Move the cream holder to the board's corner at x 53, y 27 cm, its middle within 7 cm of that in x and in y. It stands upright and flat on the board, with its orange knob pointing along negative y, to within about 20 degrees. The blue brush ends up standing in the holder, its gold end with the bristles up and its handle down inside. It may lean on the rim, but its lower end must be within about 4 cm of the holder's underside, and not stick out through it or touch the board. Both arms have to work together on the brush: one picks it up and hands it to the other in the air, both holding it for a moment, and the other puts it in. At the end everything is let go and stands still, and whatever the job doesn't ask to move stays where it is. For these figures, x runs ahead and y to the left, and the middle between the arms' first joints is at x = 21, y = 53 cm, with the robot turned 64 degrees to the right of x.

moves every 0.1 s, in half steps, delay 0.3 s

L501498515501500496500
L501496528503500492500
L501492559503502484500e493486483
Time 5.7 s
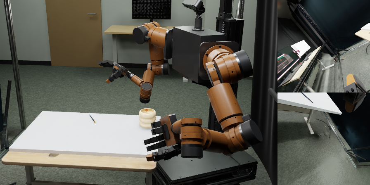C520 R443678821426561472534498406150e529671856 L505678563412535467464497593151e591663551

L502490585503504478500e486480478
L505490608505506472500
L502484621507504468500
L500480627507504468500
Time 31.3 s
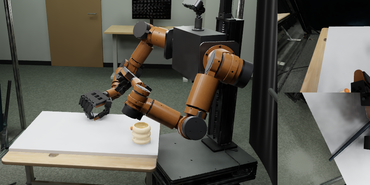C520 R425717727487599493596514524008e477663845 L478654660449586498442467575091e553660581

R497504514500506500500
R499502510
R499502510500504500500
R497500509
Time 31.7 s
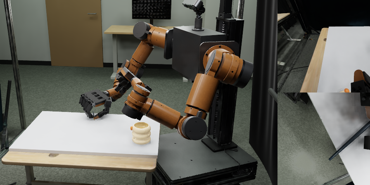C520 R424717731487599494597514518008e480664846 L478654660449586498442467575091e553660581

R499500510500504500500
R499500510500506500500
R499502508
R498502506501502498500
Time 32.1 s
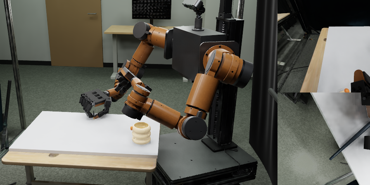C520 R424717733486599494598514516008e481665847 L478654660449586498442467575091e553660581

R498500506500504500500
R500500506
R500502506
R498500506500502500500
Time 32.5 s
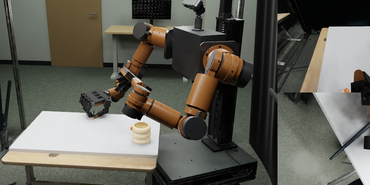C520 R423717734487599495598514513008e482665848 L478654660449586498442467575091e553660581

R498500506
hold
R499500504500502500500
R498500506
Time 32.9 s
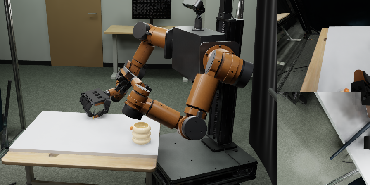C520 R423717735486599495598514512008e483666848 L478654660449586498442467575091e553660581

R498500506501504498500
R498500506
R501500503
R501500504
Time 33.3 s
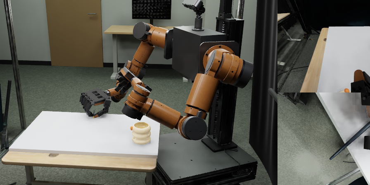C520 R423717736487599495598514510008e483666849 L478654660449586498442467575091e553660581

R499500504500502500500
hold
hold
hold
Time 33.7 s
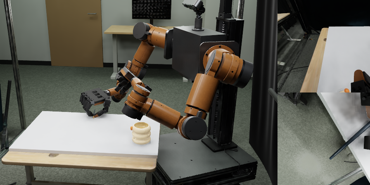C520 R423717737487599495599513509008e484666849 L478654660449586498442467575091e553660581

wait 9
R500498500500500500505
R502496501500500500505
R502494501500500500520
R502490501500500500519
R500490513500500500507
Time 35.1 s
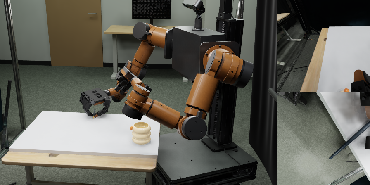C520 R423717737487599495599513509012e484666849 L478654660449586498442467575091e553660581

R498490525
R498492548498500499500
R499492565494500498500
R497494571495502496500
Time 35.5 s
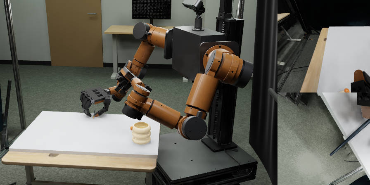C520 R423715739487599495599513509031e484666852 L478654660449586498442467575091e553660581

R497496571493502495500
R499498551494500498500
R499500534498500499500
R499500515
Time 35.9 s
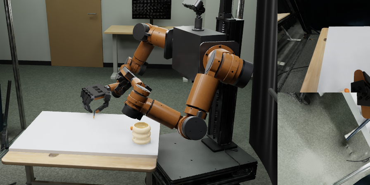C520 R423713752490599491599511508031e485662863 L478654660449586498442467575091e553660581

R498500506
hold
hold
hold
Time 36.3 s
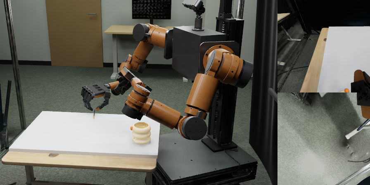C520 R423713758490599489599510507031e485659869 L478654660449586498442467575091e553660581

hold
R502502501
R502506501
R502516501
R502520501
R502520501
R502520501
R500514500502500501487
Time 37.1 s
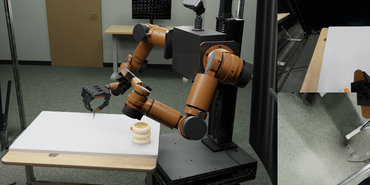C520 R423715758490599489599510507031e485659869 L478654660449586498442467575091e553660581

R500508500502500501487
R500502500500500500492
R500500500500500500492
hold
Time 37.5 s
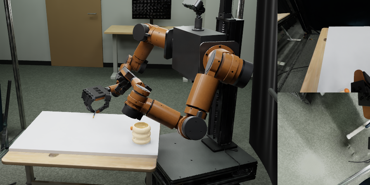C520 R423719759490599489599511507017e485660867 L478654660449586498442467575091e553660581

hold
hold
hold
hold
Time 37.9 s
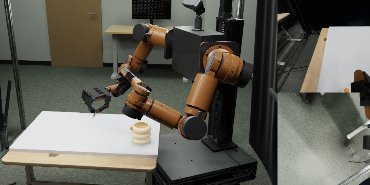C520 R423719759490599489599511507006e485660867 L478654660449586498442467575091e553660581

hold
R500498500
R500494500
R499484496
R499476491
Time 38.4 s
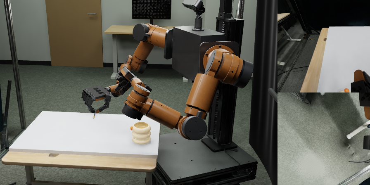C520 R423719758490599489599511507006e485660867 L478654660449586498442467575091e553660581

R498470487
R499466485
R498474487
R498482489
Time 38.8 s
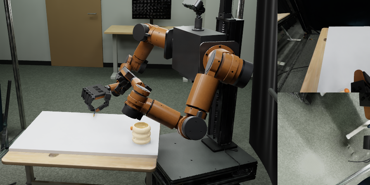C520 R423715757490599490599511507006e485660868 L478654660449586498442467575091e553660581

R499490496
hold
hold
hold
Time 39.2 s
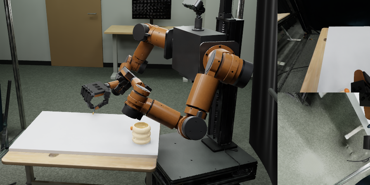C520 R423710755490599489599511507006e485660867 L478654660449586498442467575091e553660581

hold
R504492495498500499500
R507486492497500497500
R519470483496500494500
R527454476493500491500
R538446464486498480500 L500498506501500503500
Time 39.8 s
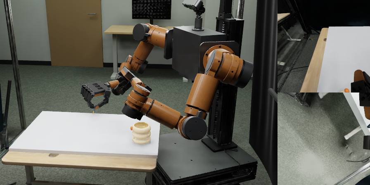C520 R423709754491599488599510507006e485661867 L478654660449586498442467575091e553660581

R545442456480496472500 L502496513
R552444453472496465500 L505488534499502510491
R556448449466496458500 L506480551498504518491
R558452450465496454500 L510472569498508523489
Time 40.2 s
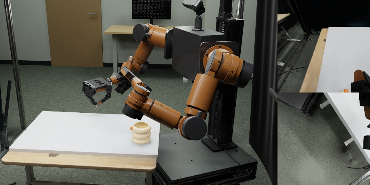C520 R430699748502598481600499508006e487662867 L478654661448585498442467574091e553660582

R558452448465494454500 L514468583497508527490
R559454444465494454500 L514464587497508527488
R560454443465494454500 L514464587497508527489
R565454436465494454500 L509468584497508527490
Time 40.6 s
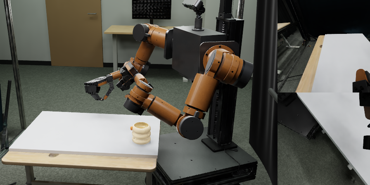C520 R442688737533584458594470515006e490664864 L479649673436577499450460577071e552661588

R565456434465496454500 L507474577498508525490
R567456430465496454500 L493488557499506521488
R567458430465494454500 L482500540500506517488
R560464438469494460500 L476510521500504513500
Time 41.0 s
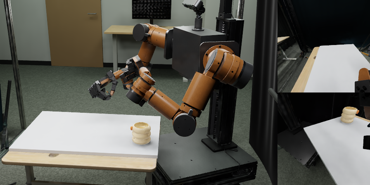C520 R456678724561553441578445530006e495668858 L481643691422562501464453581050e551661598

R551470446474496466500 L472516507499502508500
R537478462483498477500 L478514503
R523488476490498486500 L487508502499502502500
R510494489494498492500e498500495 L494502500
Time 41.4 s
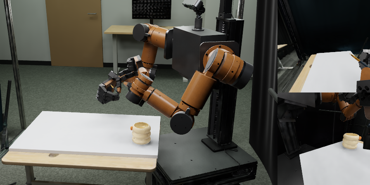C520 R469670710575515435556433548006e504673848 L477643698414552504473450582038e551660603

Re490498503
hold
hold
hold
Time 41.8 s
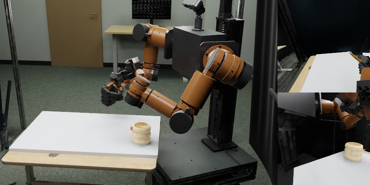C520 R473667705576503435549431554006e508674844 L474645698414550504475449582037e550659604

L494504500
L489506501
L480512504497500501500
L471516505
L470516502
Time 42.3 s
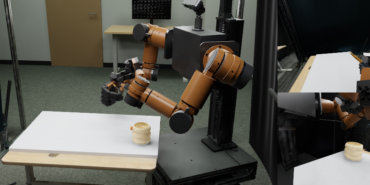C520 R473667705576503435549431554006e507674844 L473645698414550504475449582037e550659604

L470516502
L474516502
L478514501
L485508501500500500480
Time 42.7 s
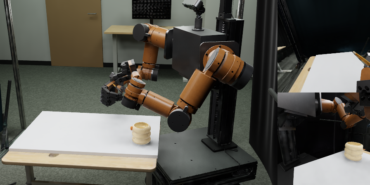C520 R473667705576503435549431554006e507674844 L467648699413550504475450583038e548657606

L493502502500500500480
L497500501500500500493
L500500500500500500493
hold
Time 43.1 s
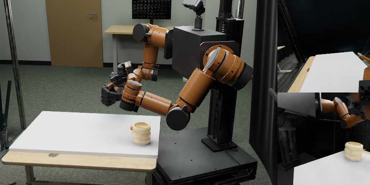C520 R473667705576503435549431554006e507674844 L463651699413550504475450583017e546656607

hold
hold
hold
hold
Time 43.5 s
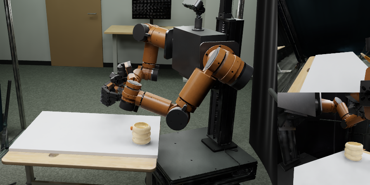C520 R473667705576503436549431554006e507674844 L463651699413550504475450583008e546656607

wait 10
R500500500500500500509
R500500500500500500509
hold
hold
hold
hold
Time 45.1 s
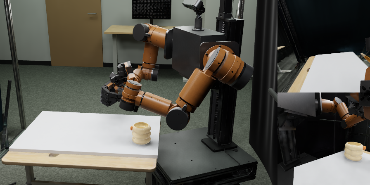C520 R473667705576503436549431554015e507674844 L463651699413550504475450583008e546656607

hold
R500500500500500500513
R500500500500500500513
hold
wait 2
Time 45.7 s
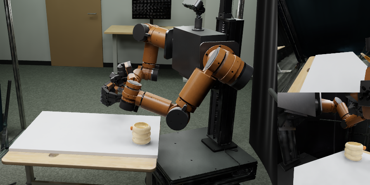C520 R473667705576503436549431554026e507674844 L463651699413550504475450583008e546656607

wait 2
R499502504500500500507
R499504508500500500507
R497514522
R495522534
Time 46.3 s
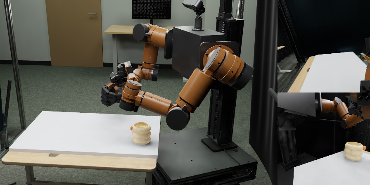C520 R473667706576503436549431554030e508674844 L463651699413550504475450583008e546656607

R489530549e517496542 L498492493
R488532559e527494545 L498486489
R482530570501502503518 L498476480497502501500
R478522575502502501518 L499470472497504501500
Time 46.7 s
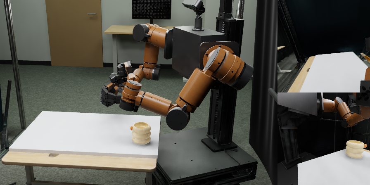C520 R472671713576502436548432555034e513674849 L463650699413550504475450583008e546656606

R473514573503502499530e559498514 L509474461491512507500
R475504567500500500524 L520482454485518512500
R484496545497500497508e530498504 L530490445480526516500
R488500530e521500501 L540498440476534521500
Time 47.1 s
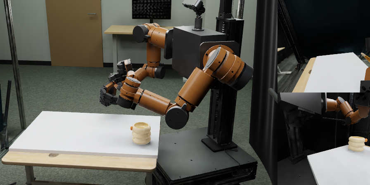C520 R469675726576505436549431554060e521673855 L464646694413549506478452585008e543653603

R491506514 L544504439473534522500
L544510439474532521500
L544518439476530519500
L544526439480528516500
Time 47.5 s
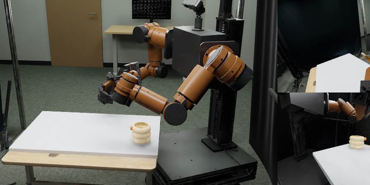C520 R466675735576504436549432554076e526673857 L472645682410539518504465594008e538648592

L546536442480524514500
L546542442480522514500
L540540446483520513500
L535534453486518510500
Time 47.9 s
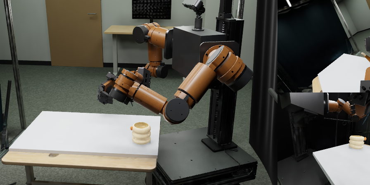C520 R466675735576504436549432554076e527673857 L482649669411530533529484594008e537643581

Re495496509 L524524468492512506500
Re494496511 L513516481494506504500
L507506492
hold
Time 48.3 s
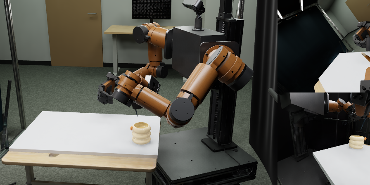C520 R465675735576504435549432554076e527673857 L490657659414527543544498590008e539642573

hold
hold
hold
hold
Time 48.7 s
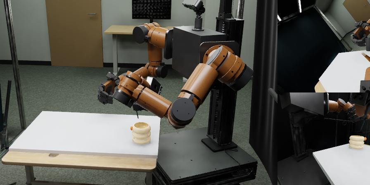C520 R466675735576504436549432554076e526673858 L492658657414526544545500589008e540642571

hold
L502508501
L504514501
L506528500
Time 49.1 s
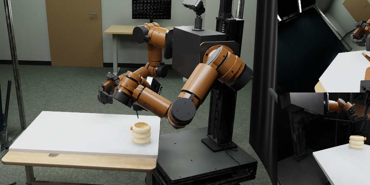C520 R466675735576504436549432554076e526672858 L492658657414526544545500589008e540643571

L510540501
L515550501
L515556501
L513558500
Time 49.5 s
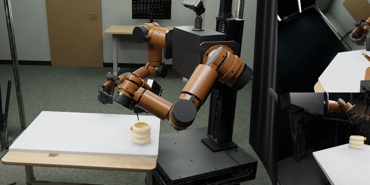C520 R466675735576504436549432554076e526672858 L493662658414526544545500589008e543645570

L513556500
L512550502
L510544501
L508534501
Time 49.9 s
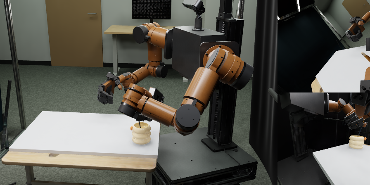C520 R466675735576504436549432554076e526672858 L495674658414526544545500589008e548650569

L506528500
L504518499
L503510499
hold
